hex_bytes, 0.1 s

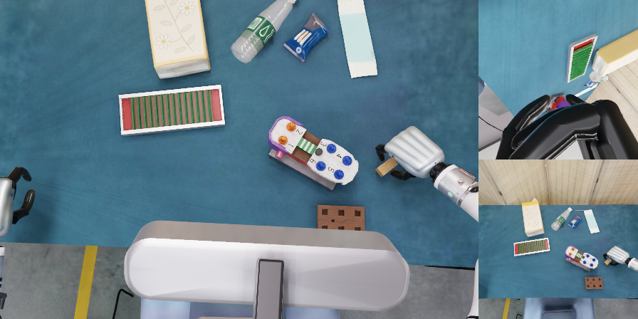R 341 1065 189, -40 87 -29, -60 0 80, 31, tips -23 101 115, -42 126 138, -43 79 92, -54 79 74, -68 84 61. L -414 931 125, 62 67 40, -6 -47 88, 17, tips 29 97 114, 53 115 133, 49 78 87, 63 78 74, 72 83 55. Camera 1117, 0 98 19, 100 0 0

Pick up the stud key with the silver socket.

8007FF80680F7FF807C91800800800800800800800800800800800800800800800800800800800800800D16800800800800800800800800800800800800800800800
